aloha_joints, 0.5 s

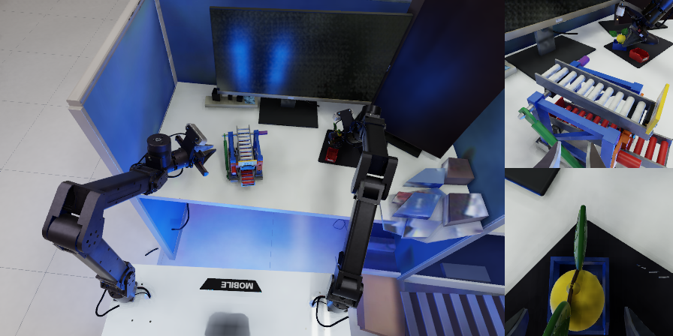R joints -14 147 127 -40 -23 -32, 600 -381 35, 51 24 -82, 42 -91 -1, 59. L joints -17 91 47 27 34 13, 405 90 187, 61 -74 -28, -78 -63 -3, 16. Camera -171 -44 946, 56 0 -83, 4 -100 3
[-0.292, 1.587, 0.820, 0.465, 0.586, 0.223, 0.18, -0.247, 2.566, 2.213, -0.694, -0.400, -0.557, 0.67]

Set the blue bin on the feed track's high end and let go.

[-0.292, 1.587, 0.820, 0.465, 0.586, 0.223, 0.19, -0.231, 2.623, 2.278, -0.678, -0.388, -0.532, 0.62]
